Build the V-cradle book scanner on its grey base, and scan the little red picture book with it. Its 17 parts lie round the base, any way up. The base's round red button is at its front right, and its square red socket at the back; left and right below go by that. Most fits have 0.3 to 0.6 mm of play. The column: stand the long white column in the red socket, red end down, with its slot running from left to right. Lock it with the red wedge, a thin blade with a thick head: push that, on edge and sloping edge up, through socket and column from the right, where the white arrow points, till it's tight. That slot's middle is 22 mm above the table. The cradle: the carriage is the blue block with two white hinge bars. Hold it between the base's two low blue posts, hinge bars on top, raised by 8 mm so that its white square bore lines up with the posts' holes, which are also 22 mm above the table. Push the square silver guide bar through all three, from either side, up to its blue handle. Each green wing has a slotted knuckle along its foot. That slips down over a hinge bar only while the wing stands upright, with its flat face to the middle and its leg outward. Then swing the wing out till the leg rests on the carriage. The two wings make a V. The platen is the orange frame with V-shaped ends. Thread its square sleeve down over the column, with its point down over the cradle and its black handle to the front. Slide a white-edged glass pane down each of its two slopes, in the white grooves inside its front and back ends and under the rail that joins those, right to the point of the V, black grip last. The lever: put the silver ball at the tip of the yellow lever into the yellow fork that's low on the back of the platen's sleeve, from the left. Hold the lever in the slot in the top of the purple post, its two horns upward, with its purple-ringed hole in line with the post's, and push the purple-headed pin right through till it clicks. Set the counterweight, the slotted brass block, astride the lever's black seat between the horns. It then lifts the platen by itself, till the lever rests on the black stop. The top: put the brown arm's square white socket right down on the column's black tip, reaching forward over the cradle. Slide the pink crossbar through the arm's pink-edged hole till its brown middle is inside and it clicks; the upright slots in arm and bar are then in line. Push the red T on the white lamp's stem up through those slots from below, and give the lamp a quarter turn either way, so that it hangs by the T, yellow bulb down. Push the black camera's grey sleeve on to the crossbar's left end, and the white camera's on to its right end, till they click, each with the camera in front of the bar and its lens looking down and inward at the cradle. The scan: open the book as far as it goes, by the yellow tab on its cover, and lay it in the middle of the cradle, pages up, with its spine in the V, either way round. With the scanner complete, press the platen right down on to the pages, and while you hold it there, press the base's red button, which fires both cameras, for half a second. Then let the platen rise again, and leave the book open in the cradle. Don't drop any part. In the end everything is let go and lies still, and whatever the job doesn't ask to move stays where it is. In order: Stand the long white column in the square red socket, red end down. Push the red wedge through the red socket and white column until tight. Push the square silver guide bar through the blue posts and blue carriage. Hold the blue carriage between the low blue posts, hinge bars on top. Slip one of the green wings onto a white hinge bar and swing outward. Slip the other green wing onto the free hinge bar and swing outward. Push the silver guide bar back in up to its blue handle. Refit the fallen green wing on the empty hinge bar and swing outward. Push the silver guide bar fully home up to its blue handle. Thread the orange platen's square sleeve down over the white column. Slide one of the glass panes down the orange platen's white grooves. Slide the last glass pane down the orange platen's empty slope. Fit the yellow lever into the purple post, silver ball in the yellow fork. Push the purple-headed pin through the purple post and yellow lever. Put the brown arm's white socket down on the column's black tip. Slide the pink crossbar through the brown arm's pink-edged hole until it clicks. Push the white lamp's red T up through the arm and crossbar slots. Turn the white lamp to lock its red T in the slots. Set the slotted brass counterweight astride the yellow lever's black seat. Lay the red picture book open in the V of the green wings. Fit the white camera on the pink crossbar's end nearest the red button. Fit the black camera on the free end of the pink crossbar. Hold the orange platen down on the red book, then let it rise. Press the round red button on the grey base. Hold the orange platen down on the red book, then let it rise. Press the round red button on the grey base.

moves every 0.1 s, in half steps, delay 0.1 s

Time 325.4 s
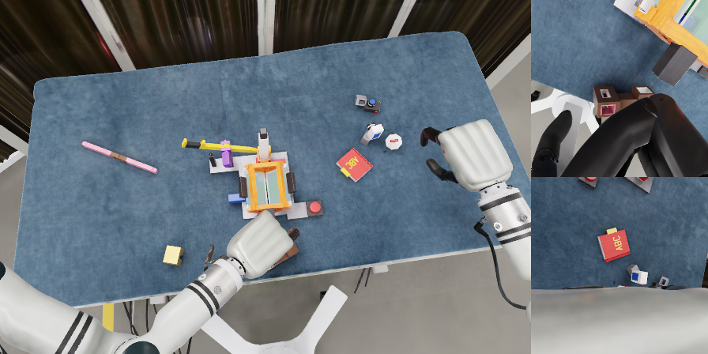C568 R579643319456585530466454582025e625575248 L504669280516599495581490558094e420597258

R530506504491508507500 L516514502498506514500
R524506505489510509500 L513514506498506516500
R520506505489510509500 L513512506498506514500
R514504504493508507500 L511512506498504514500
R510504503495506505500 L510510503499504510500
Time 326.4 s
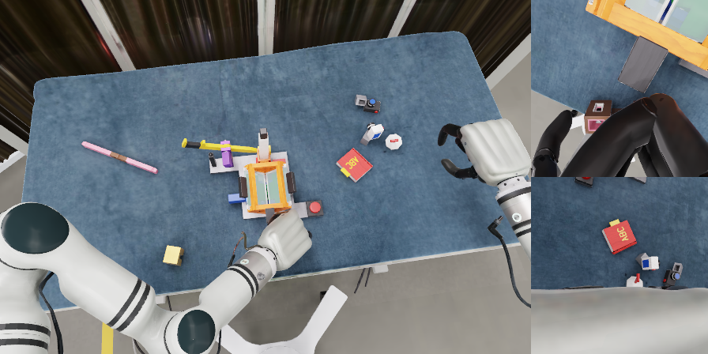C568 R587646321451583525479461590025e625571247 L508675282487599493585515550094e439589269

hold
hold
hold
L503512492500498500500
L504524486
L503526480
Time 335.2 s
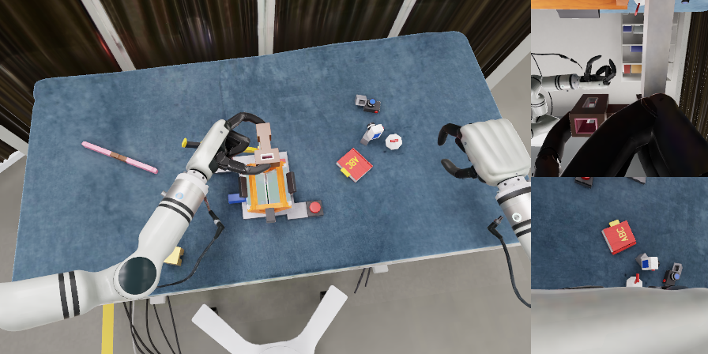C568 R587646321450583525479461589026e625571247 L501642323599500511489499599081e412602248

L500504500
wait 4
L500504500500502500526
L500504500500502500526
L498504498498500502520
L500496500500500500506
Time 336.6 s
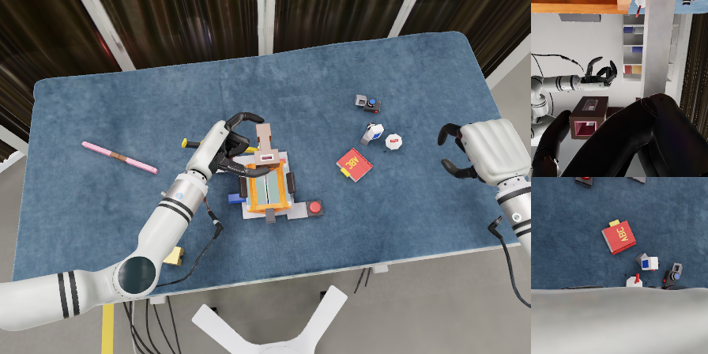C568 R587646321450583525479461589026e625571247 L501643323599500510490500599094e411601248

L476498499
L484500498
L484500496
L480500497
L484500498
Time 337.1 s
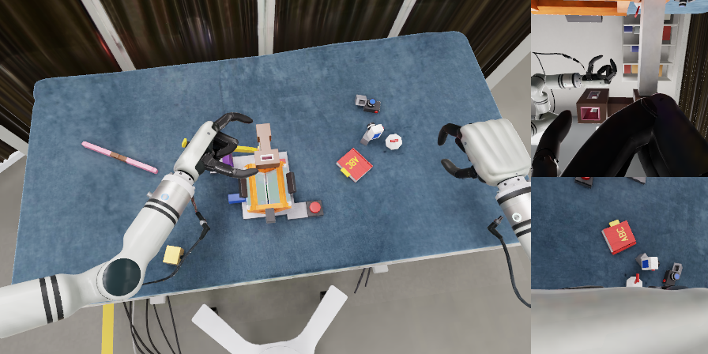C568 R587646321450583525479461589026e625571247 L495643322599500510490500599094e408600245

L486502496
L486502496
L484500498
L490500499
L496500499
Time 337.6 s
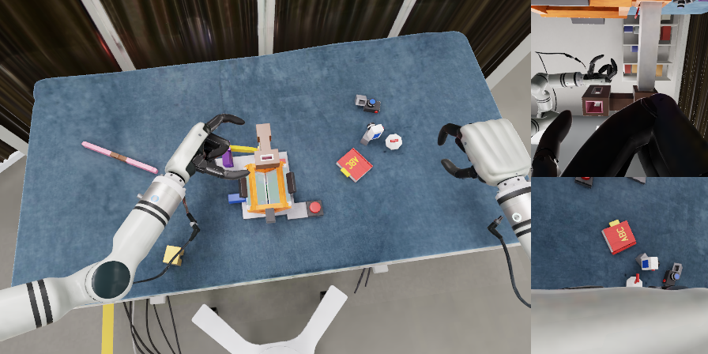C568 R587646321450583525479461589026e625571247 L492643322599500510490500599094e405599243

hold
hold
hold
L474498499502504512460
L448498495507508525460
L434498499510508534460
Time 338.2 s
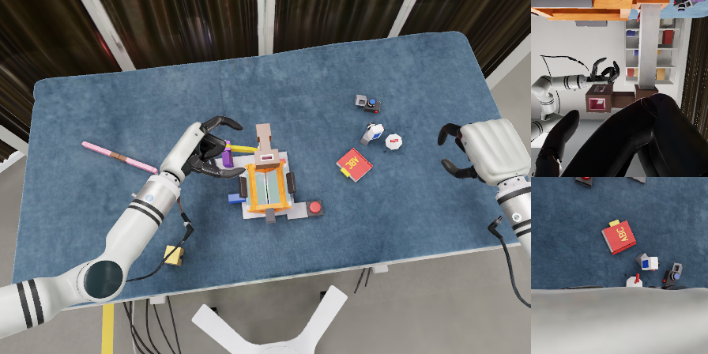C568 R587646321450583525479461589026e625571247 L488642321599506508492498600068e403595242

L438502498510510534466
L439504502512510534482
L437508504511510536500
L439514506511510536500
L439518506511508536500
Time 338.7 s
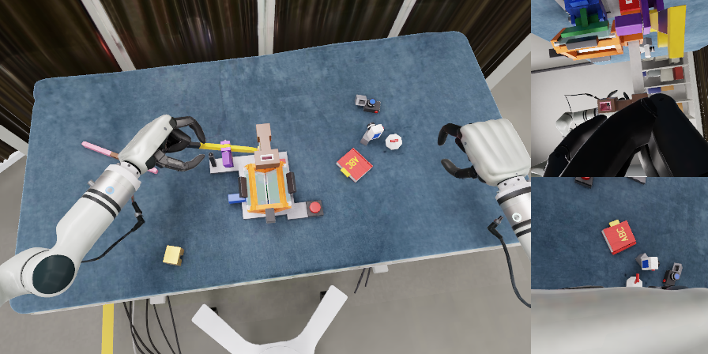C568 R587646321450583525479461589026e625571247 L472643322594535502503486599023e398582239

L441524506512508534500
L440526510512508534500
L442530511511506536500
L444532509511506536500
L448532511512506534500
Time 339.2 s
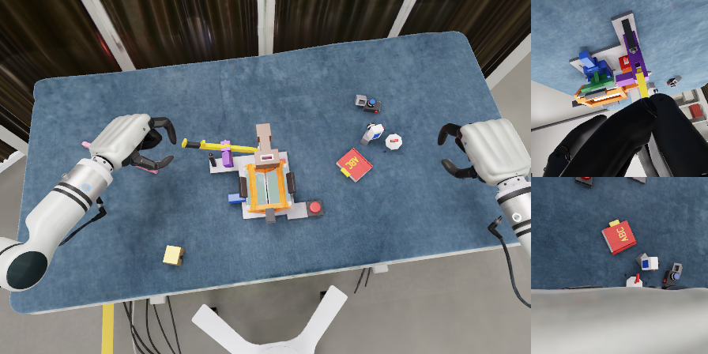C568 R587646321450583525479461589026e625571247 L456650324578563502515479597023e396578238

L448534513509504536500
L452536512508504535500
L454538512508502533500
L456540512508502535500
L460542513506500533500
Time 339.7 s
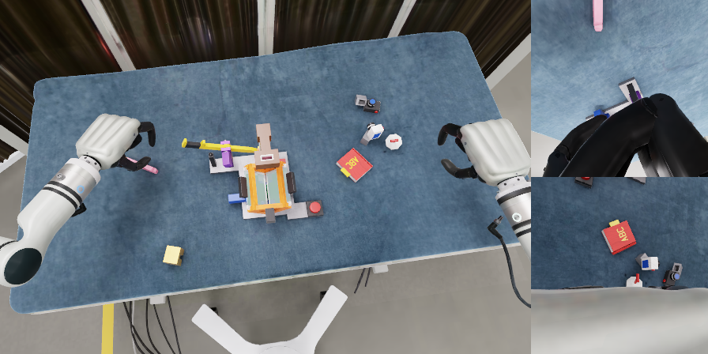C568 R587646321450583525479461589026e625571247 L442659328552585506527477594023e397578240

L464540513504500533500
L464542511504500533500
L468540512502498533500
L468540510502498534500
L487522506500498518500
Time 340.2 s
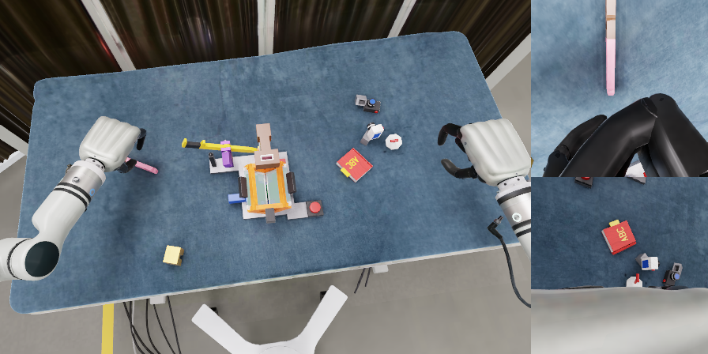C568 R587646321450583525479461589026e625571247 L432669331521597509534484593023e401582245

L489520505500498516500
L483524508501500524500
L487526504500500518500
L489520507500498518500
L489516507500498518500
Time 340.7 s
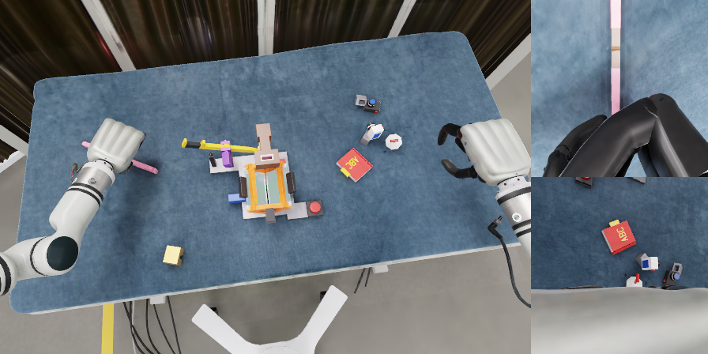C568 R587646321450583525479461589026e625571247 L427675333502599510536490593023e405584249

L496514503500500514500
L492514503500500514500
L496512501501500510500
L496510501500500516500
L494512503499498526500
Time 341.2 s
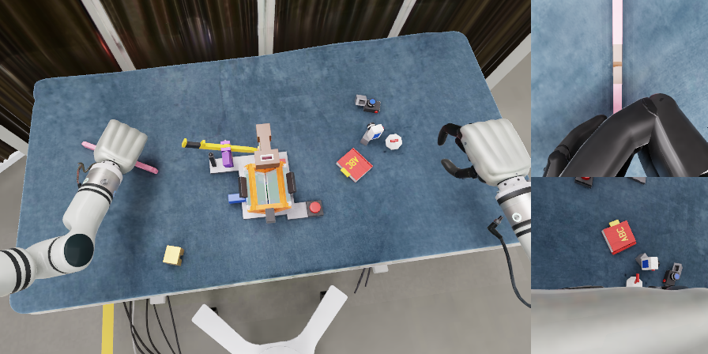C568 R587646321450583525479461589026e625571247 L425678334487599510537495593023e408587253

L498512504499498522500
L502508500499500508500
hold
hold
hold
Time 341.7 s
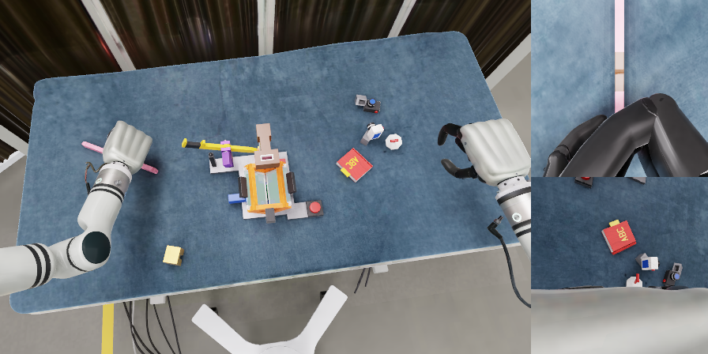C568 R587646321450583525479461589026e625571247 L425680334476597510537500593023e412588256

L494514499
L490526501
L492532497
L499522496
L500516498
L498516500
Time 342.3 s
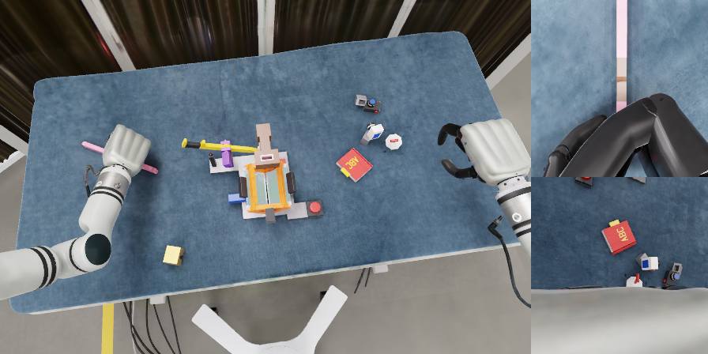C568 R587646321450583525479461589026e625571247 L423684335476597510537500593023e413592255

L498518500
L500516498
L500512498
L498512500
L500508502
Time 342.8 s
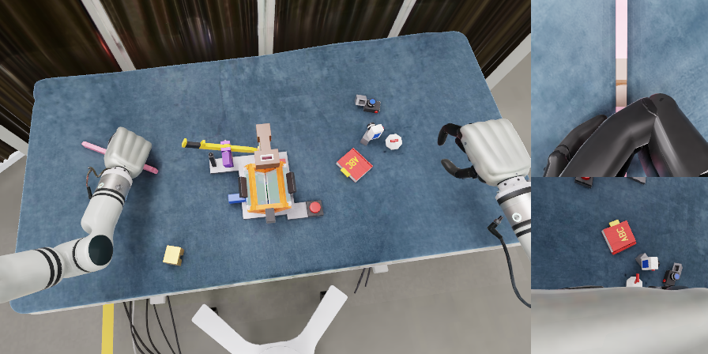C568 R587646321450583525479461589026e625571247 L422687335476597510537500593022e414595255

L502506502
L504502502
L504500501
hold
hold
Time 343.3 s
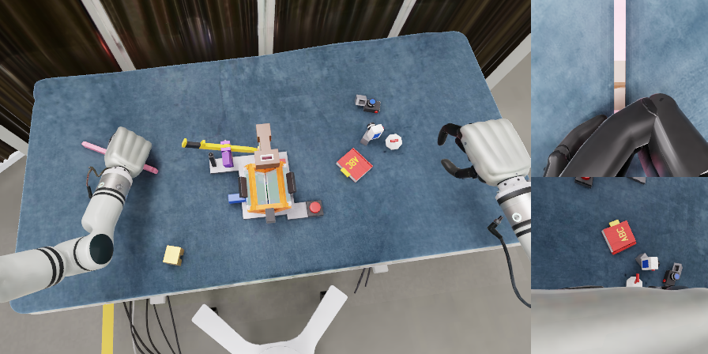C568 R587646321450583525479461589026e625571247 L422688335476597510537500593022e414596255

hold
hold
L500502500500500500479
L500502500500500500479
hold
hold
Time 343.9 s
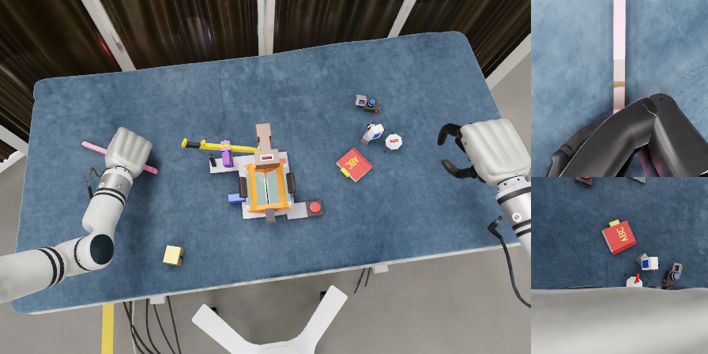C568 R587646321450583525479461589026e625571247 L422688335476597510537500593009e414594255

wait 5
L500476500500502502497
L500452498498506502497
L498440502495518507497
L494440499492528515497
L503448492492534517497
L507452491492536515497
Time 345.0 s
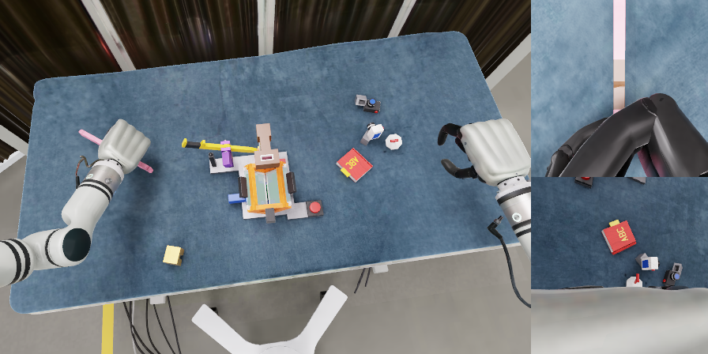C568 R587646321450583525479461589026e625571247 L423677334471595509551507586009e410582255

L511458489494536517497
L511460491497536520497
L515464490500536518497
L515466490502536518497
L517470490504534519497
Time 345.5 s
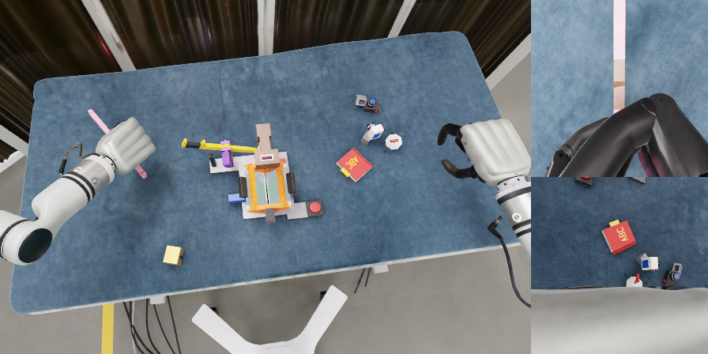C568 R587646321450583525479461589026e625571247 L427668331462591516573519565009e407569253

L517472490505534521497
L520474488505534521497
L519474490505534521497
L519474492507532521497
L519474492507532521497
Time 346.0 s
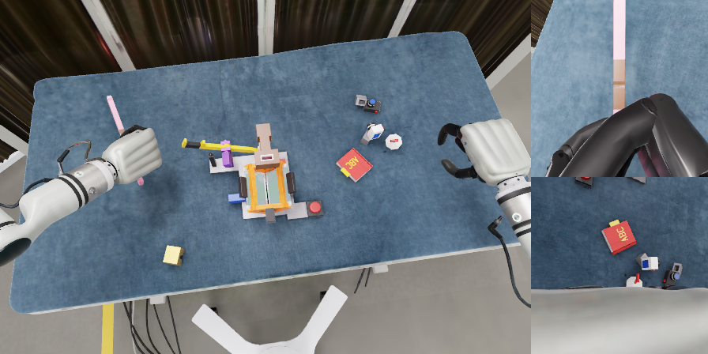C568 R587646321450583525479461589026e625571247 L432662328454583531585531544009e407562253

L521478491507532521497
L519478490509532521497
L520480488509530521497
L519480490509530521497
L519482490509530521497
